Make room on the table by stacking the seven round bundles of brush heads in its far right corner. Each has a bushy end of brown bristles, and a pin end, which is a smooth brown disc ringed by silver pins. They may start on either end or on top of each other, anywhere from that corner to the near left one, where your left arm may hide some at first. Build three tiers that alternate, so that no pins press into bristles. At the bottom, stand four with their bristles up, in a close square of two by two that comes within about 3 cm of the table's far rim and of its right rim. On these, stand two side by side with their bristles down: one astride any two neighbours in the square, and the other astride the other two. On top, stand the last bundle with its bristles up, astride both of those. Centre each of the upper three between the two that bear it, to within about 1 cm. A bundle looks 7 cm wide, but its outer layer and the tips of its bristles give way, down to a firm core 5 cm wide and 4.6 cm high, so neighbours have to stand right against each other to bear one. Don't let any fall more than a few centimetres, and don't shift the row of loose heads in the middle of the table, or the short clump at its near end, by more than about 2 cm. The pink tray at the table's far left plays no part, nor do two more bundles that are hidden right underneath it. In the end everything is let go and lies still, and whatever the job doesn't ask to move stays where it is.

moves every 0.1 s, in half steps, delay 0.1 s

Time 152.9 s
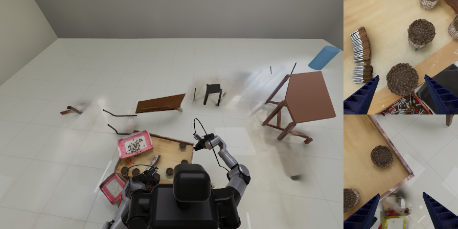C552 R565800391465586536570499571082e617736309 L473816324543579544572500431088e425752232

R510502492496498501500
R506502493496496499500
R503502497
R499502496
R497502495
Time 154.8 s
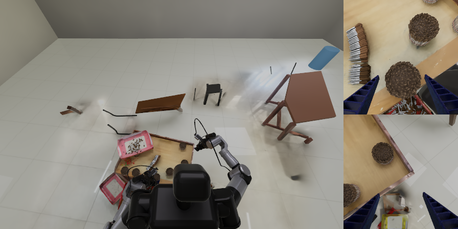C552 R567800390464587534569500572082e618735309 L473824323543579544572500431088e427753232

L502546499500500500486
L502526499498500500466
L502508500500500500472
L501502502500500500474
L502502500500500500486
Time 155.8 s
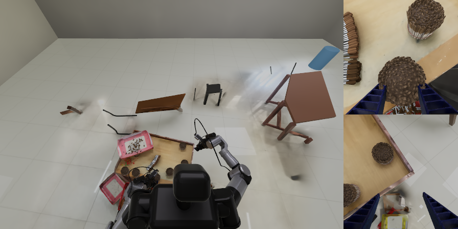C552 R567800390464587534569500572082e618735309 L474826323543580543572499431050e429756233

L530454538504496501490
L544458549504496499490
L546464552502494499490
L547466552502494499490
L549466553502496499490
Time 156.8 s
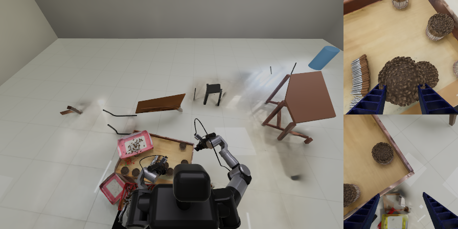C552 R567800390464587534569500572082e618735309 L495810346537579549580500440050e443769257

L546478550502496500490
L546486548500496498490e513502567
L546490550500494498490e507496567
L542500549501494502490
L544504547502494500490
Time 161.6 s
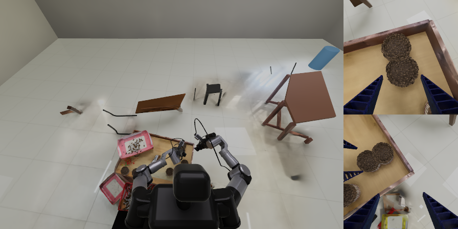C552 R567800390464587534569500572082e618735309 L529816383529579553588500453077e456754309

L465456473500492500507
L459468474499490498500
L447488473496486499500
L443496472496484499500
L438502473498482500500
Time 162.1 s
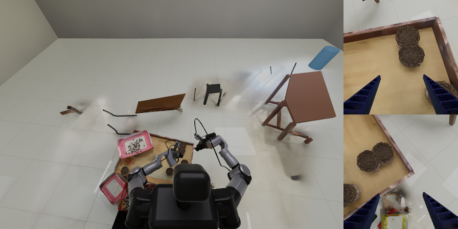C552 R567800390464587534569500572082e618735309 L517810376523581554593499462083e446755305

L438504473498482500500
L441504472496482499500
L438502473496482499500
R494502488500498500500 L438502473496484499500
R490506479500496500500 L438504473496482499500
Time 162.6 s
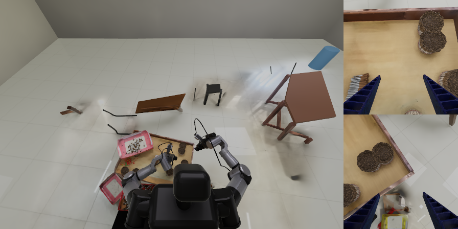C552 R566800390464587534569500572082e618735309 L501811368514583554597497478083e437757297

R481512459498492500500 L439504471496482499500e473510459
R474516443499492498500 L439504471498482500500e473510457
R470518436499490498500 L436504473498482500500
R468518433499488498500 L436504473496482501500
R470516436499490498500 L437504471496482501500
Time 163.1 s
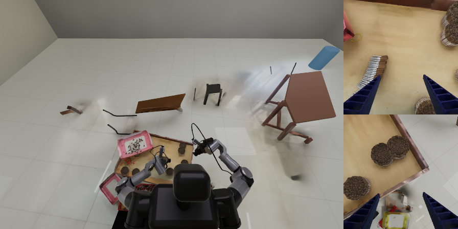C552 R560803377463588531564499577082e621737304 L484812361505585553600497495083e429757287

R470516436498490500500 L439504471496482499500
R470518436499490498500 L437504471496482499500
R470518436499490498500 L439504471496482499500
R468516433496488499500 L439504471496482499500
R470516434497490497500e497524477 L437504471496482501500
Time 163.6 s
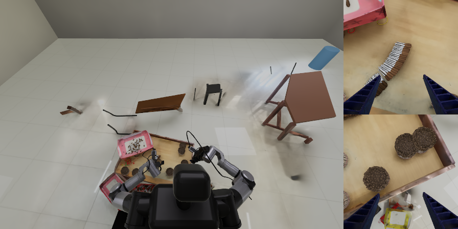C552 R552807360462589526557500582082e623740299 L468814353498587549599496511083e421755278

R470516436499490498500e495526476 L436504473496482501500e481494457
R464514434498490500500 L439504471496482499500e482494455
R470516436499490498500 L437504471496482499500
R466516435498488500500 L437504471498482501500
R468516433498490500500 L436504473498482501500
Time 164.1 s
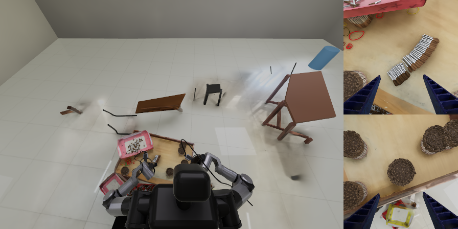C552 R545811345462590523549499587082e622745294 L452815346490589545596498527083e415752268

R468516433498490500500 L436504473496484499500
R466516433496490499500 L436502473496482499500
R468514435496490499500 L437502471498482501500
R478508460498494500500 L465502484498490500500
R484508463498494500500e489518485 L468502486498490500500e499498479
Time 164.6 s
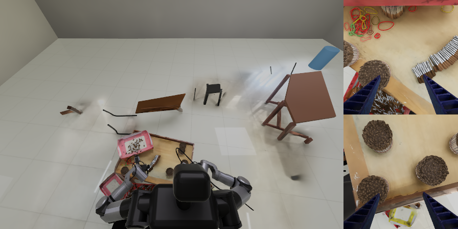C552 R538814330462591518543500590082e620749291 L438817339484590540592499540083e411747260

R480508461500494498500 L460502485498488500500e498496475
R479508456498494500500 L461504481498488501500
R485504474 L476500490500494502500
R490504481500498500500 L479500493500494500500
R488504479500496500500 L477500493500494500500
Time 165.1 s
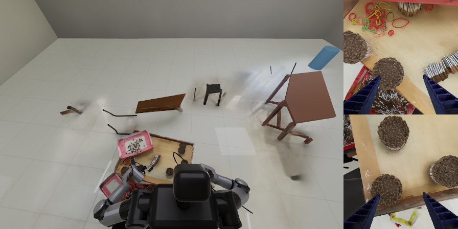C552 R535816324462591517540499592082e618753289 L431817336482591537589499546083e410745256

R487504475 L477502493500494502500
R492504482 L483500494498494500500
R491504484498498500500 L485500494
R493502486 L484500496
R494500490 L489500495500496502500
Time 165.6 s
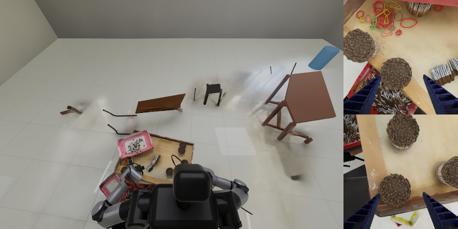C552 R533817319462591515538500593082e617754287 L427817334481592535587499549083e409744254

R494500490500498500500 L489500495
R493502488 L490500498
R494502488 L490500498500498500500
R496500491 L492498498
R497500495 L496498501
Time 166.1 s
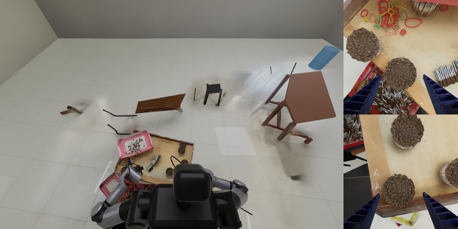C552 R532817318462591515537500593082e616755287 L425818333479592534586500551083e409743254

hold
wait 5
R498510500
R498518500
R499538498
R495554497
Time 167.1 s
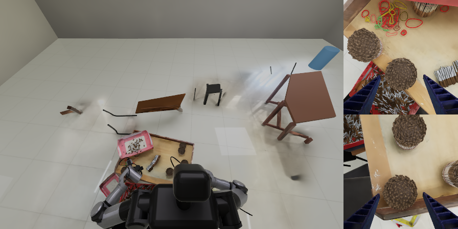C552 R531821317462591515537500593082e615756286 L425817333479592534586500551083e409743254

R499554496498498500491
R500546498498498500491
R502526500500500498469
R502508499500500498473
R502502500500500500475
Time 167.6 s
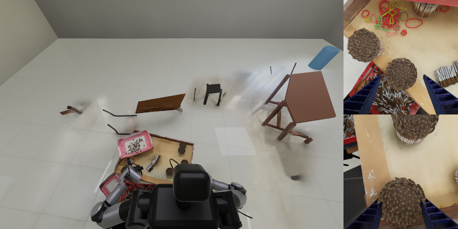C552 R531830317462591515536500593050e614758284 L425817333479592534586500551083e409743254

R500502500500502500487
R502502500500502500488
R502502500500500500488
R502486500
R502472500
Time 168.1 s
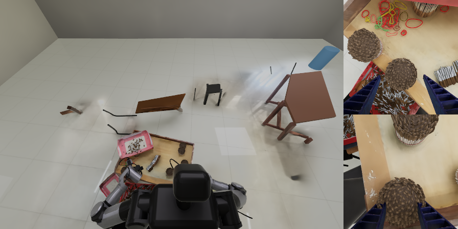C552 R531830316462592514536500593050e614757284 L425817333479592535586500551083e409743254

R498442508
R500420510
R500428527501504502490
R504444538501508502490e495494521
R512464554504512501490e496496518
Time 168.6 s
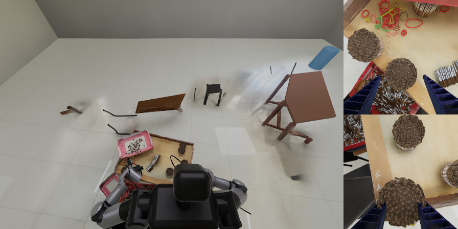C552 R532815320463592514539501592050e615755289 L425817333479592535586500551083e409743254

R510478564504514501490
R517488570502514500490
R516490572500514500490
R520492572502516500490
R518492572502516500490
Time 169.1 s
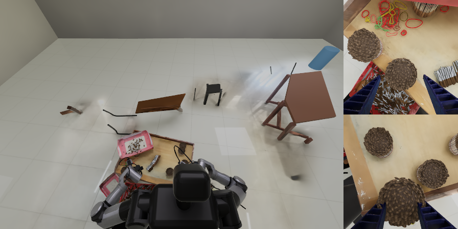C552 R536811336465591520550501586050e614753294 L425817333479592535586500551083e409743254

R517492570502516500490
R516490573502516500490
R517492570500514500490
R516492572502514500490
R516490572502516500490e479500520
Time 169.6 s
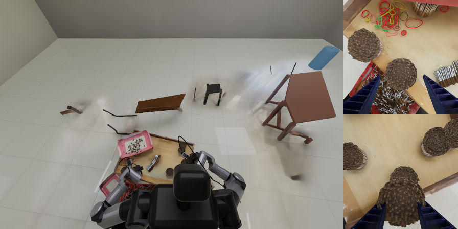C552 R541810353468592524561501579050e612751300 L425817333479592535586500551083e409743254

R517490570502516500490e477500521
R517490570502516500490
R516492572502516500490
R514492565502514500490
R512492554500510500490
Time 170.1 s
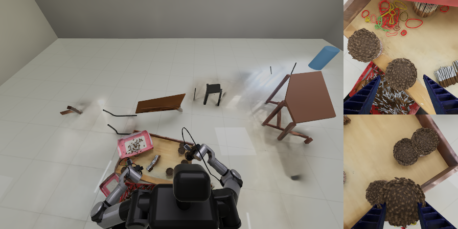C552 R546809370472592529572500570050e607749305 L425817333479592535586500551083e409743254

R508492545500508500490
R504494528502506500490
R503494521501504502490
R505494524501506502490
R504494526
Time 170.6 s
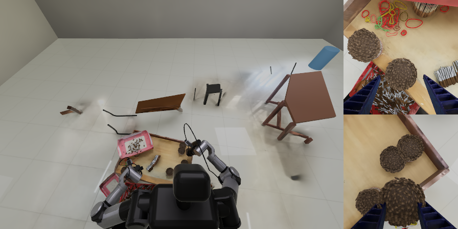C552 R548808377473592530575501566050e605748309 L425817333479592535586500551083e409743254

R501496521502504500490
R500494516
R500494516500504500490
R500494516
R501496515
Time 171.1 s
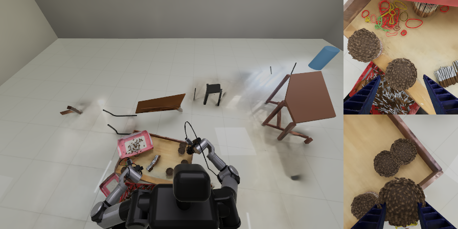C552 R549808381474592531577500563050e604747310 L424817333479592535586500551083e409743254

R501496515502502500490
R500496510
R499496506
R499496506
R499496506
R497496503
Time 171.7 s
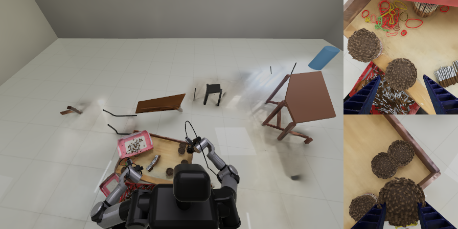C552 R549808382475592531578500563050e603746311 L424817333479592535586500551083e409743254

R497496503
hold
hold
hold
hold
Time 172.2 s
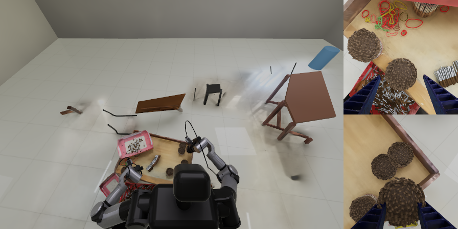C552 R549807383474591532578500563050e602746312 L424817333479592535586500551083e409743254

R501510506
R501520515
R500536529
R499548539
R501554541
R503556542
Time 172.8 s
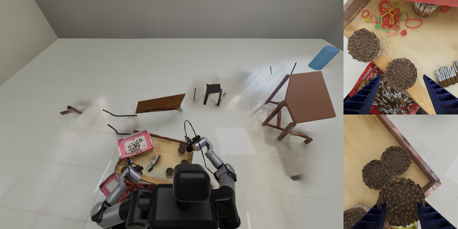C552 R548817391474591532578500563050e596746315 L424817333479592535586500551083e409743254

R501556539
R504558536
R504546519
R505536503
R502520499498500500508
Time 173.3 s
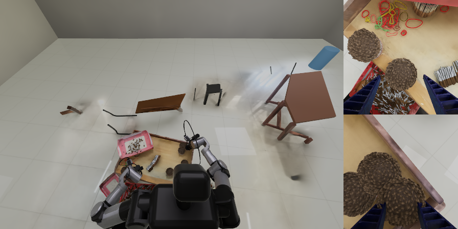C552 R548829398474591532578500563050e586745319 L424817333479592535586500551083e409743254

R500508498
R500500500500500500514
R500502500500500500512
R503488497500500500506
R506472493
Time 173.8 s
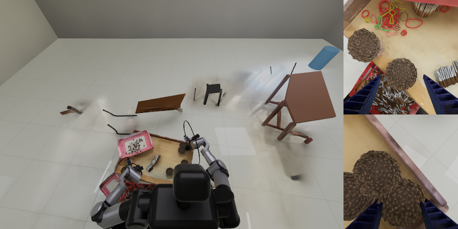C552 R548829398474591531578501563061e586744319 L424817333479592535586500551083e409743254

R509446490
R510426484
R505430479
R498444473500498500500
R494466462499496498500
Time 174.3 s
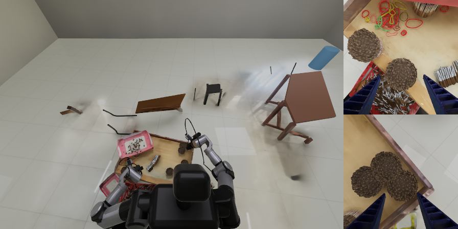C552 R550813393475592531578501563061e595744316 L424817333479592535586500551083e409743254

R490478455499494498500
R484498443497494497508
R481510440497494495508
R480516436495494495508
R480516436495494497500e500528473
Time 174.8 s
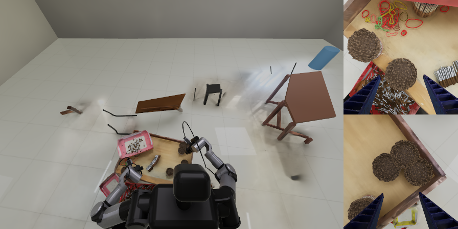C552 R545812379476593527575500566070e599747312 L424817333479592535586500551083e409743254

R480516436497492497506e498530473
R476516435497494497500
R479514442497494497506
R479512450497494497500
R487512460497496497500
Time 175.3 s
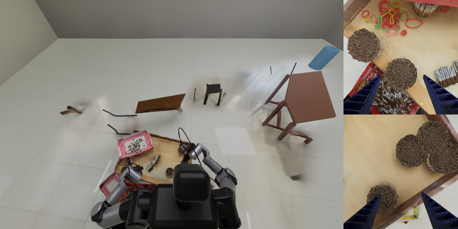C552 R541815365478595523572500570079e600752307 L424817333479592535586500551083e409743254

R491508475
R494506480
R493506478498498500500
R493506476
R494506480
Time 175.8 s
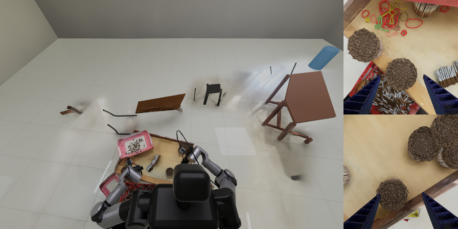C552 R539816359478595521570500571079e599754305 L424817333479592535586500551083e409743254

R495506485499498498500
R495504485
R496502489
R496504489e507494504
R497506485e507494504
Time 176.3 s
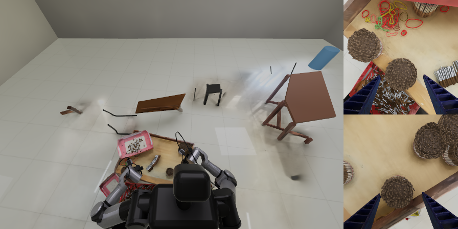C552 R537817356478595521570501571079e599755304 L424817333479592535586500551083e409743254

R497502493
hold
hold
hold
R500510498
R500518498
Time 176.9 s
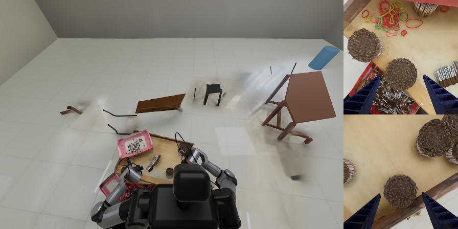C552 R537818355478595521570500572079e600754304 L424817333479592535586500551083e409743254

R501540494498498500500
R499556494
R502554492499500498494
R501546494499500498494
R501526496498500500470
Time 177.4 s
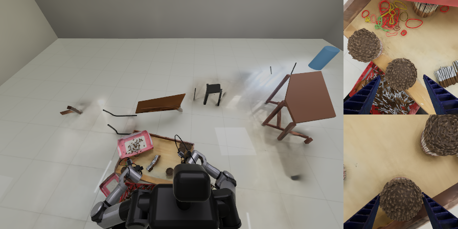C552 R536829355478595521569500572075e599756302 L424817333479592535586500551083e409743254

R503512495498500500473
R502504499500500500476
R502504499498500500487
R503504497498500500489
R503504497500500500489
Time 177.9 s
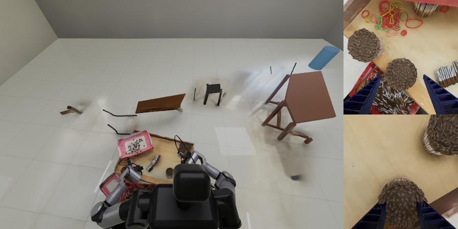C552 R537830355478596520569500572048e598757302 L424817333479592535586500551083e409743254

R503486497500500500489
R502468499
R504456517500508500490
R509452533502514500490
R511464540502518500490
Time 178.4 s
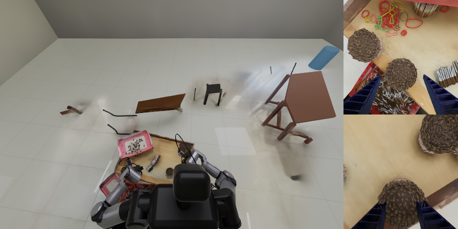C552 R538823357480596521573500569048e599755304 L424817333479592535586500551083e409743254

R513476540502518500490
R511484533500516500490
R506490520500510500490
R504492517500508502490
R506492518500508500490
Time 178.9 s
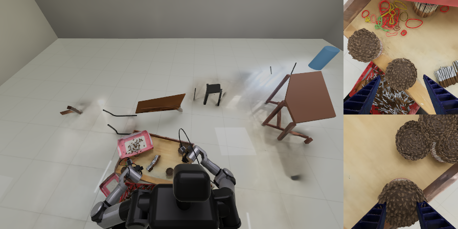C552 R541820363483596523581500559048e598754307 L424817333479592535586500551083e409743254

R506490518500508500490
R503492515502506500490
R503492513502506500490
R501492513500506500490
R503492513500506500490
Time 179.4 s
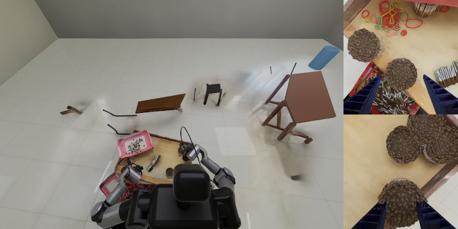C552 R542818367485596524584500554048e597753308 L424817333479592535586500551083e409743254

R503492513
R502494511500504502490
R499496506
R498498501
R498496501
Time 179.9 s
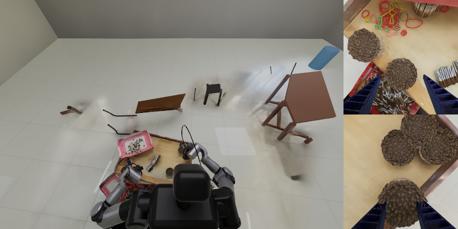C552 R543818368485596525586500552048e596752309 L424817333479592535586500551083e409744254

R498496501
R498498501
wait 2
R500502508 L500510500
R501506515 L498520500
R505516530 L500540498
R507524543 L499554498
R512528548 L501552496500498500491
R512530548 L501544496500498500491
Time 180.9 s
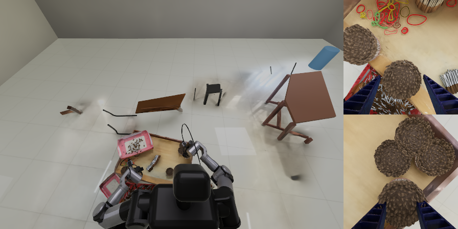C552 R543822377484596525585501552048e592751312 L423827333478591535586500552080e411746253

R510532543 L505526497499500498468
R510536537 L502508499498500500472
R508530518 L502502500500500500474
R505524503 L502504499500500500487
R502514499500500498509 L502504499500500498489
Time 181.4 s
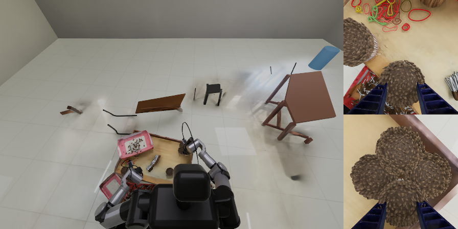C552 R545829384484596525586501552048e587749315 L424830334478591535586500552049e412748253

R502508499 L503504497500500498489
R500504498500498500514 L503482497499500498489
R503504497500500500513 L505458497
R505490495499500498507 L522450511501500488490
R508474494 L544458514500500475490
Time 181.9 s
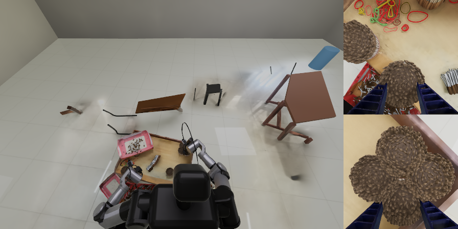C552 R545829384485596525586500552060e587749315 L427824333484593534585496552049e411746254

R505450495 L545466517499500471490
R504434493501500502500 L546474521499500471490
R501446496 L531482515501500480490e505508505
R498450491501500506500 L537482517500500475490e507510504
R497442485501502513500 L556480515497498467490
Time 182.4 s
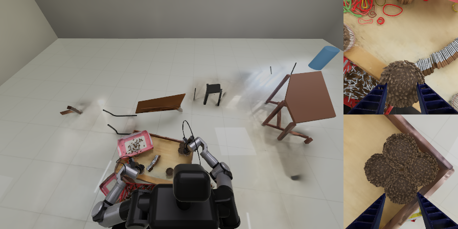C552 R545815382483595525586502552061e593747315 L439818336509595531582476552049e410745256

R494448482502504519500 L556474523498498465490
R487460478502504525500 L559476522498498463490
R481470475501504531505 L556476523498498463490
R479478475503506533505 L559476520498498465490
R479482475502506535505 L556476523498498465490
